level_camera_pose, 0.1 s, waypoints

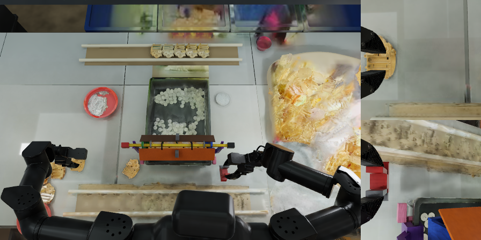R 237 1285 203, -48 87 -10, -5 9 100, 48. L -527 1294 255, 7 100 2, -2 2 -100, 28. Camera 1389, 0 94 35, 100 0 0
R559821301452587490495509600048 L368824314507600502498502400028

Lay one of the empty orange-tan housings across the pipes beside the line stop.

R553820294452587490496510599003 L363828312506600501498501400027
